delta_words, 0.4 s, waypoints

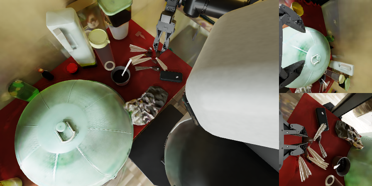R 105 673 456, -17 86 -48, -94 0 34, 19. L -309 456 -132, -31 58 75, 92 -1 39, 92. Camera 743, 0 95 31, 100 0 0

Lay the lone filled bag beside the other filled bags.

R right 30 down 40 away 46 tipaway 1 ccw 11 close 12
